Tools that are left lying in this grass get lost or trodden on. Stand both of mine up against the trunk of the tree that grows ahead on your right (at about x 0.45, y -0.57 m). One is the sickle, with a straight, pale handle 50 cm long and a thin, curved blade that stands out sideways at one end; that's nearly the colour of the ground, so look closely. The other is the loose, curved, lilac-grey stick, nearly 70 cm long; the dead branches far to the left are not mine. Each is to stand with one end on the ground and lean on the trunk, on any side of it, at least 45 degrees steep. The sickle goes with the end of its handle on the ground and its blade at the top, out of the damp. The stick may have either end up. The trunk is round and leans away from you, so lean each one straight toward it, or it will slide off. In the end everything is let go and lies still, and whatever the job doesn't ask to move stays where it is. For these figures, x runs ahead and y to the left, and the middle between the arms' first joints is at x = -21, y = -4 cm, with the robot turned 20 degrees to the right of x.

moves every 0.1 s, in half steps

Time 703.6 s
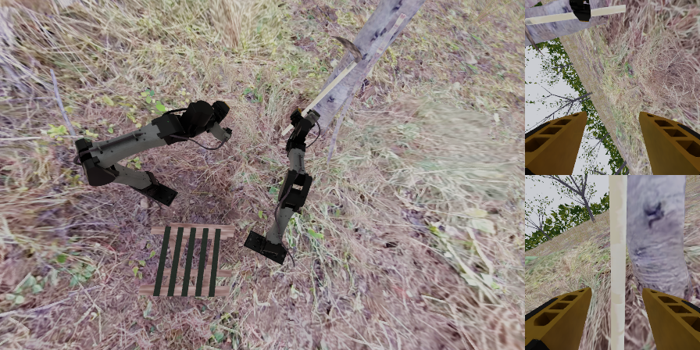C572 R585707394533522592586534461065 L485675364549552569448582475066

R486458411
R483468416
R483486422
R481498422
R477500423
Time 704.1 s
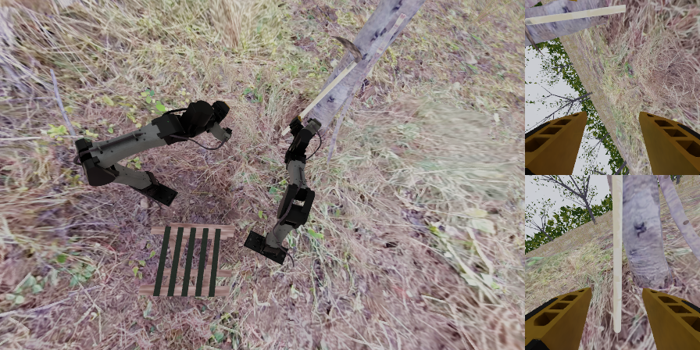C572 R581698377533521592586534462065 L485675364549552569448582475066

R476498430
R485498452
R489502460
R492512463
R489514461
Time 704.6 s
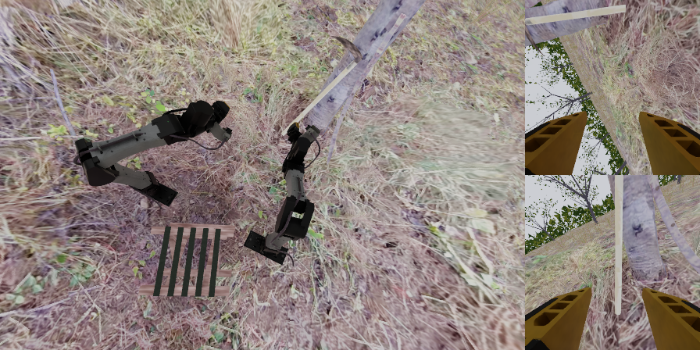C572 R577694367532520593586534463065 L485675364549552569448582475066

R491510467
R494508472
R498512478
R500516479496504501500
R500518479496506501500
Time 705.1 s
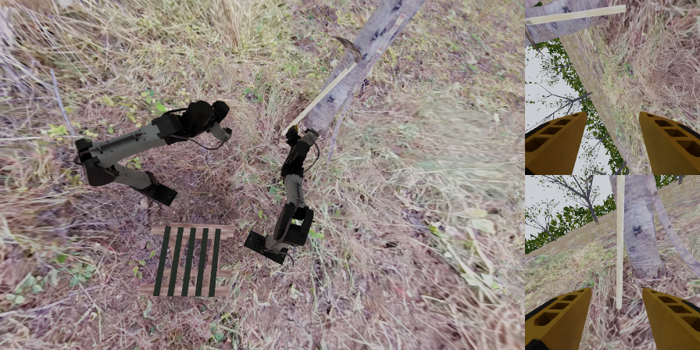C572 R575692362531519593587534464065 L485675364549552569448582475066

R500518479496506501500
R501520481496506501500
R505520486496504501500
R506522492496504501500
R507522494496504501500
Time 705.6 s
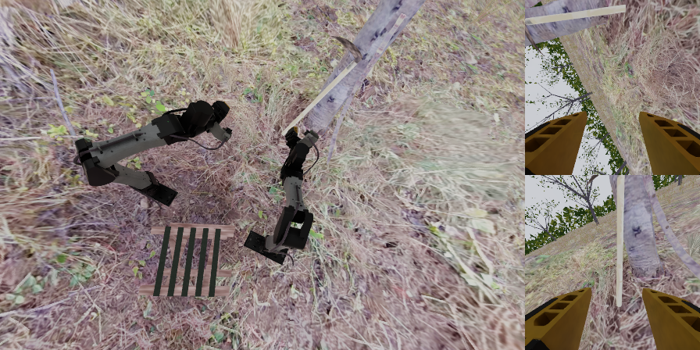C572 R574692360532519593587534463065 L485675364549552569448582475066

R507524494496504501500
R507524494496504501500
R507522496496504501500
R508516498
R506512498
R506512498
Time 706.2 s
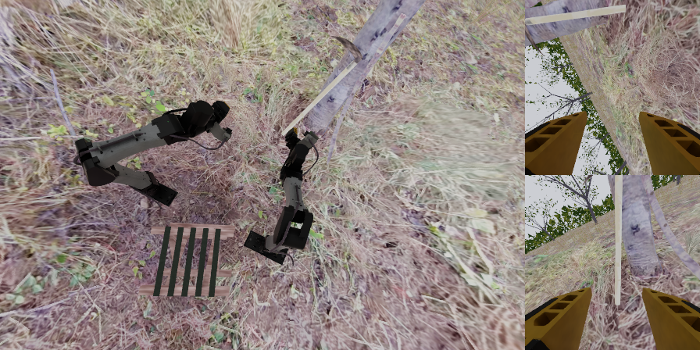C572 R574693359532520592586534462065 L485675364549552569448582475066

R504510501
R502508501
R502506501
R502506501
R501506502
R501506502
R501506502
R501506502
R502506501
R501506502
R501506502
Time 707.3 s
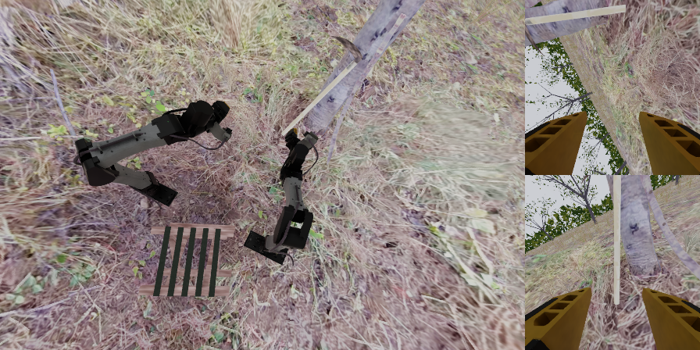C572 R574694359533521592586534462065 L485675364549552569448582475066

hold
hold
hold
hold
hold
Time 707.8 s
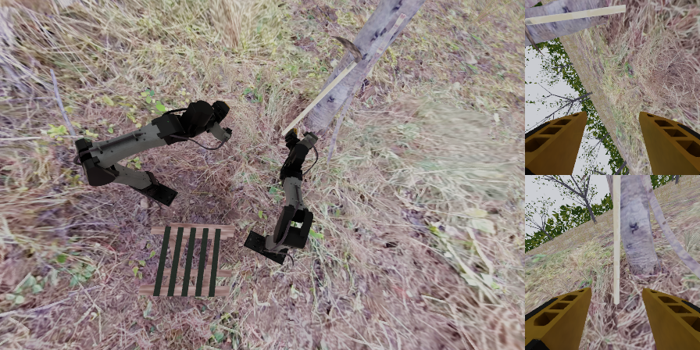C572 R574694359533521592586534461065 L485675364549552569448582475066

hold
hold
hold
hold
hold
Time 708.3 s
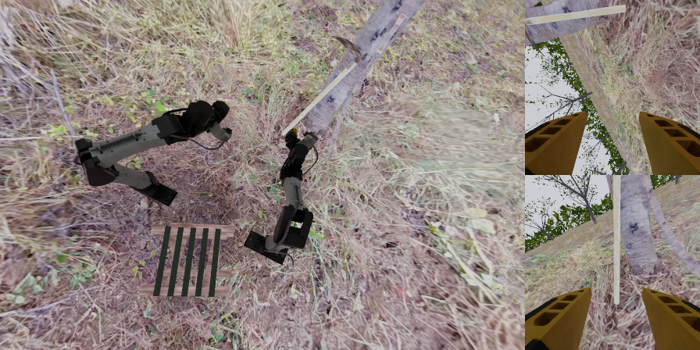C572 R574694359533521592586534461065 L485675364549552569448582475066

hold
hold
hold
hold
hold
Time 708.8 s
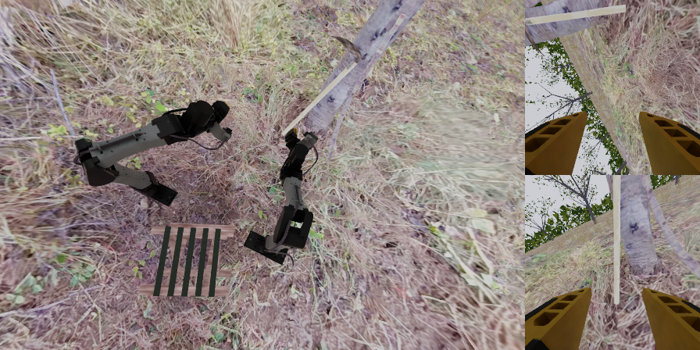C572 R574694359533521592586534461065 L485675364549552569448582475066

done
